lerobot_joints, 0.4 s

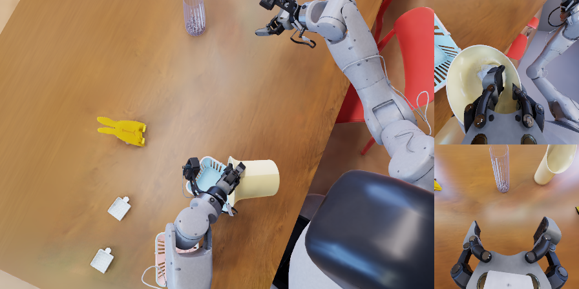R joints -66 -57 111 -85 -54 -29 61, 539 -484 223, 78 13 -61, 17 -99 0, 121. L joints 49 -57 -37 -105 -24 28 -47, 330 -62 231, -4 -86 -51, -1 -51 86, 8. Camera 288 103 1368, 11 -16 -98, -81 -59 0
{"right_j1.pos": -66.4, "right_j2.pos": -57.3, "right_j3.pos": 110.8, "right_j4.pos": -85.5, "right_j5.pos": -53.9, "right_j6.pos": -28.5, "right_j7.pos": 61.1, "right_grip.pos": 100, "left_j1.pos": 48.8, "left_j2.pos": -57.1, "left_j3.pos": -37.0, "left_j4.pos": -104.7, "left_j5.pos": -24.2, "left_j6.pos": 28.4, "left_j7.pos": -46.5, "left_grip.pos": 7}

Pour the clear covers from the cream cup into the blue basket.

{"right_j1.pos": -66.4, "right_j2.pos": -57.3, "right_j3.pos": 110.8, "right_j4.pos": -85.5, "right_j5.pos": -53.9, "right_j6.pos": -28.5, "right_j7.pos": 61.1, "right_grip.pos": 100, "left_j1.pos": 49.2, "left_j2.pos": -56.9, "left_j3.pos": -37.3, "left_j4.pos": -104.6, "left_j5.pos": -24.8, "left_j6.pos": 28.8, "left_j7.pos": -46.5, "left_grip.pos": 0}
